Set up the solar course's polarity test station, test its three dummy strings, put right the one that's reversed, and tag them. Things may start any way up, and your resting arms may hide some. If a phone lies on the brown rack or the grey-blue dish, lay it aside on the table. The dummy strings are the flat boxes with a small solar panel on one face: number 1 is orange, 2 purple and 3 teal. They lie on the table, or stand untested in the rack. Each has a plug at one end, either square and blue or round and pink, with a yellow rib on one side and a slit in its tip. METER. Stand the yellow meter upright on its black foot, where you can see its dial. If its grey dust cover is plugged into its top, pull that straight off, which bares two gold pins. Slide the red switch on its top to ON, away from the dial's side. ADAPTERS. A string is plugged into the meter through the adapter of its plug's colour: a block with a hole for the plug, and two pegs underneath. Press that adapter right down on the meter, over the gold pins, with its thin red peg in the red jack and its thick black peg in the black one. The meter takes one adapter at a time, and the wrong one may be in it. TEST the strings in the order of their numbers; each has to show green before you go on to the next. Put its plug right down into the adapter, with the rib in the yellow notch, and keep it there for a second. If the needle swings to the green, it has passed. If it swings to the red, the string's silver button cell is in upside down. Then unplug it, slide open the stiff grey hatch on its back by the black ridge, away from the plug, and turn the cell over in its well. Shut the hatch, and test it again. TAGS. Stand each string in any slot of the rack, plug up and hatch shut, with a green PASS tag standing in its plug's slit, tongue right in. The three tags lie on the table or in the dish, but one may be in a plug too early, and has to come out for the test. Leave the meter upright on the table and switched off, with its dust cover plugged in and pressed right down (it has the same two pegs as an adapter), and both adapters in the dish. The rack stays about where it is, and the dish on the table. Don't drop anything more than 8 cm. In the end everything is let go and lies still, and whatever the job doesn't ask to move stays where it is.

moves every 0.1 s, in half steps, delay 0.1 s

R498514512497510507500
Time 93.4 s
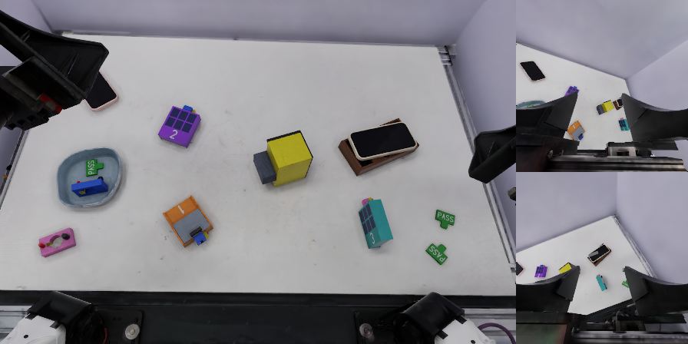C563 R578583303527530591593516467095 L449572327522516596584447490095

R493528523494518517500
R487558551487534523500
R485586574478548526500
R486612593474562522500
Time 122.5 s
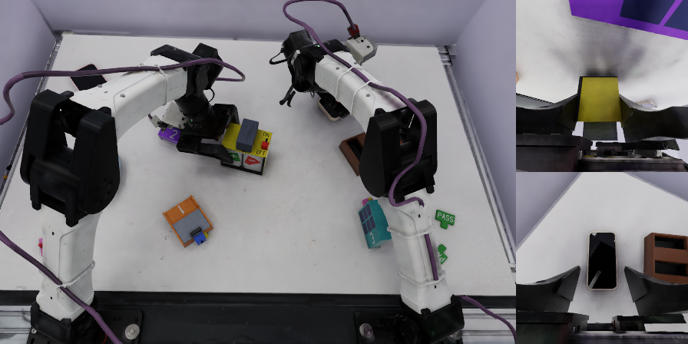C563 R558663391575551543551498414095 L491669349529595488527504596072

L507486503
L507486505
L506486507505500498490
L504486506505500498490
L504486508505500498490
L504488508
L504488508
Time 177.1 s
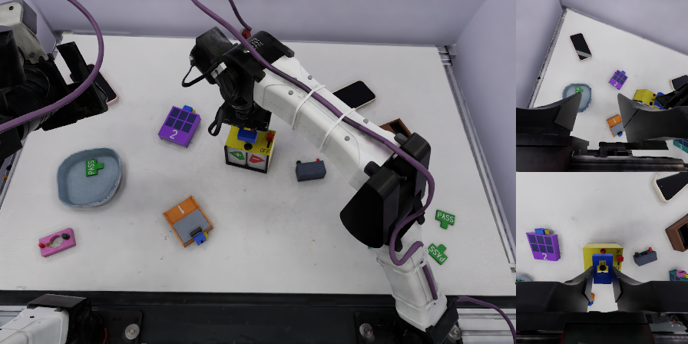C563 R497644351514587548597497477038 L428615343489561578596487524078

hold
hold
R501506498
R501506498
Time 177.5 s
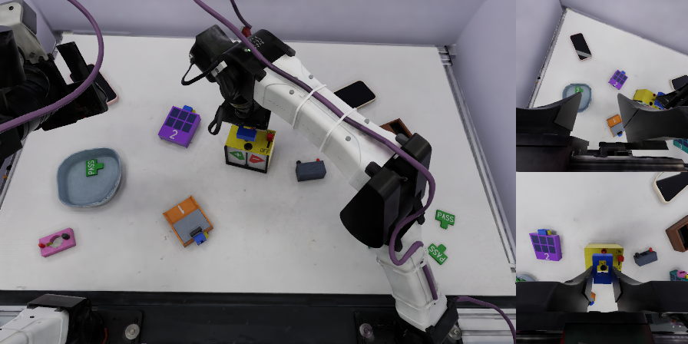C563 R497644352513586549597498477038 L428615343489561578596487524078

R501506498
R501506498
R501508498
R501508498
R501508498
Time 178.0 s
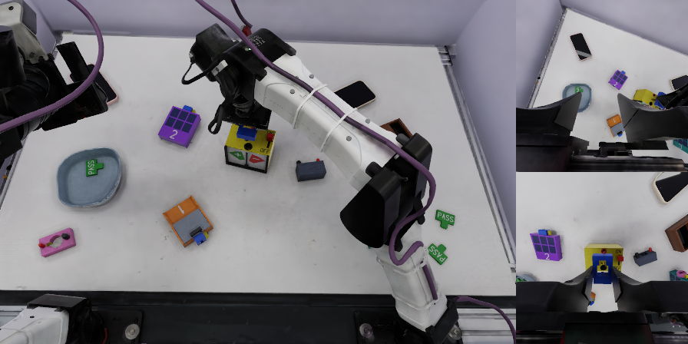C563 R497643352513586549597498477038 L428615343489561578596487524078

R499508497
R499508497
R497512501499500502490
R496516505500502504490
R499524504
R501530503
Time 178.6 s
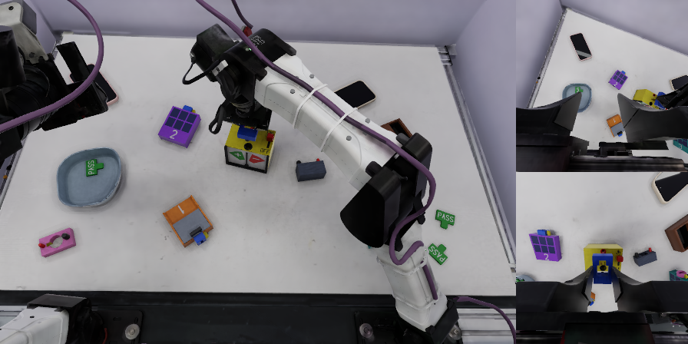C563 R498644352514587548597498476038 L428615343489561578596487524078

R499526502
R495512502504500508490
R493498502505500508490
R496502500504500508490
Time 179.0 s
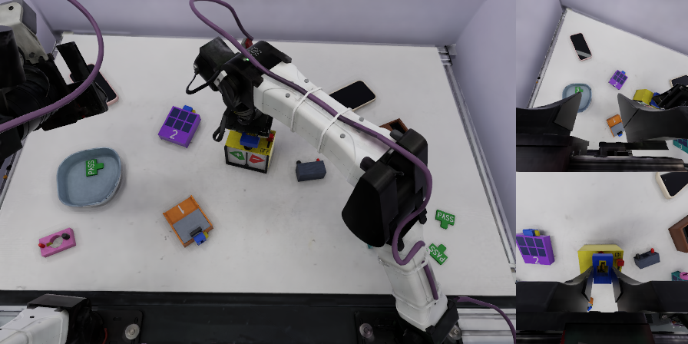C563 R499650352515587546597496476038 L428615343489561578596487524078

R496502499502500505490
hold
R501490498
R501490498
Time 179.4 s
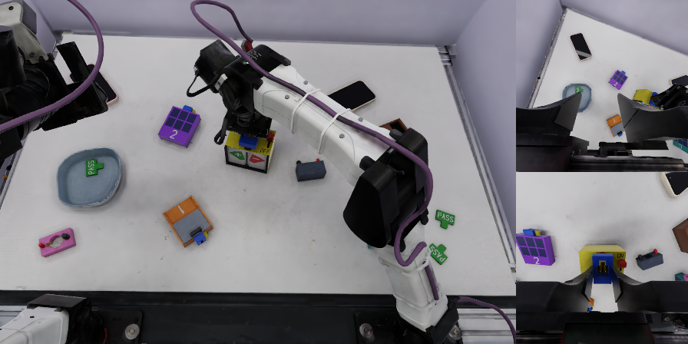C563 R498652352514587546597497476038 L428615343489561578596487524078

R501490498
R501490498
R501488498
R501486498
R501488498
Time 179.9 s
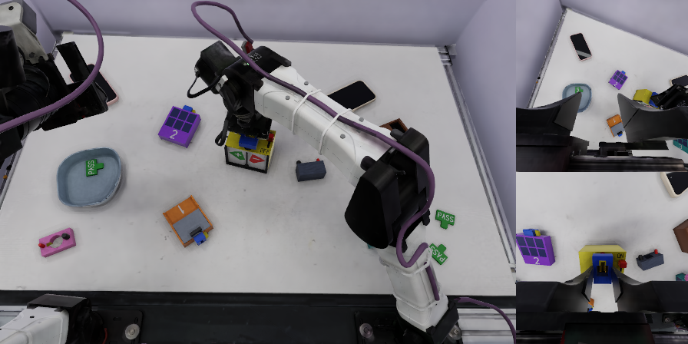C563 R498652352514587547597497476038 L428615343489561578596487524078

R501494498
hold
R501506498
R500506500
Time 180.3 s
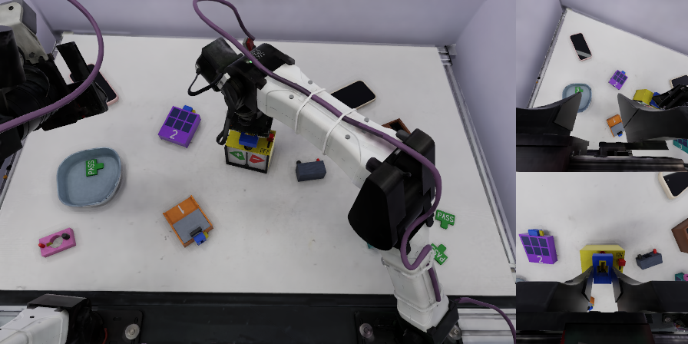C563 R498650352513587548597499476038 L428615343489561578596487524078

R500504500
R500504500
R500504500
R500504500
R500504500
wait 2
R499508502499500502490
R499512502
R499512502
R497506503
hold
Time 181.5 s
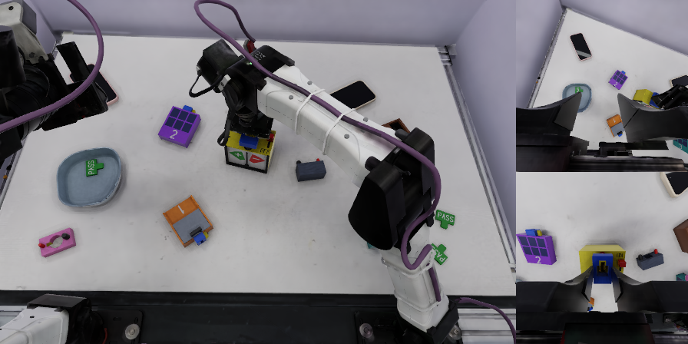C563 R498651352513587547597499476038 L428615343489561578596487524078

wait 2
R497506503503500503490
R496512505
R499516502
R501510498502500501490
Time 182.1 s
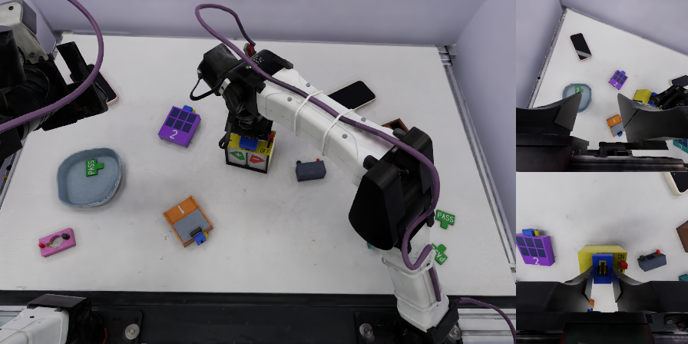C563 R498653352513587547597499476038 L428615343489561578596487524078

R501508498
R501506498
R501506498
R501506498
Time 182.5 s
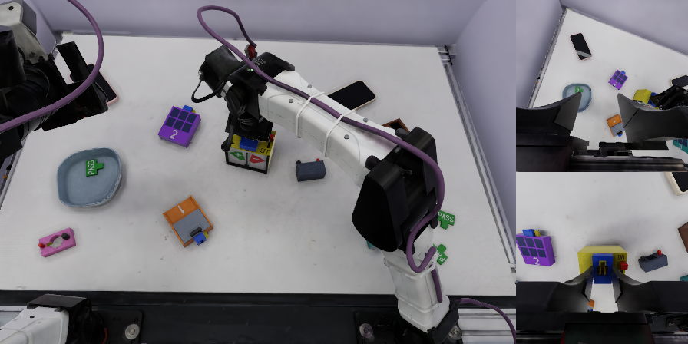C563 R498654352512587548597500476038 L428615343489561578596487524078

R501506498
R501506498
R501506498
R501506498
R501506498
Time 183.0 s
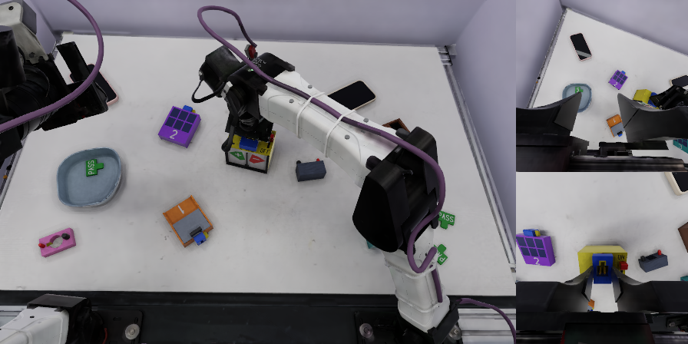C563 R498654352512587548597500476038 L428615343489561578596487524078

R501506498
R501506498
R501506498
R501506498
R500504500 L497512473490508505500
R501502498 L493524444478516509500
R501502498498500499514 L483530404467524515500
R500502500498500499513 L474532369461530519500
R501502498498500499513 L470526352461532519500
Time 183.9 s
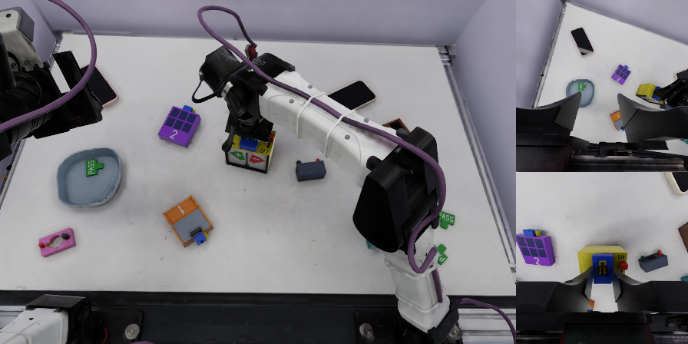C563 R498654352512587548597500476043 L426616337490565575597491521078

R500500500 L468524347463532520500
R503500497 L473522366468526516500
R507502494497500497500 L478520387474520512500
R510486485496500494500 L483518419483512506500
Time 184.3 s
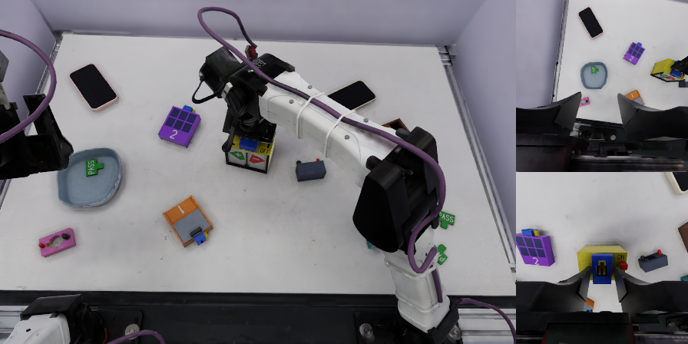C563 R498654351512587548597500476050 L418615317489571569599502514078

R514470475492500493500 L486514441489506502500
R513444466492500493500 L497514463489506500500
R509418465494500493500 L505516476490508498500
R476402455496476499509 L512518485488510498500
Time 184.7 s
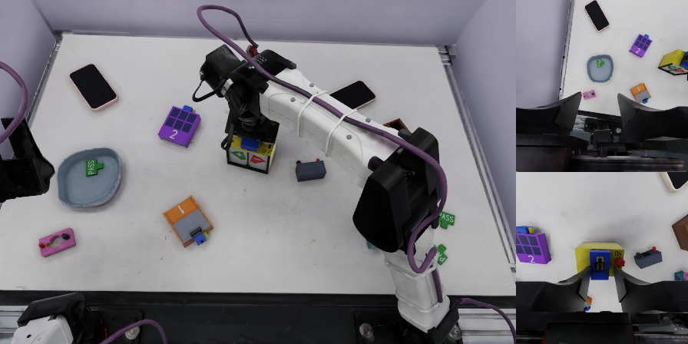C563 R500651349514588545597497475050 L415614309487571569599504514078

R447400437493452502509 L511518489490508498500
R408434404487418500525 L508518490490506498500
R381458379483394500519 L508518490491506496500
R368504367481386499531 L507516492491504496500
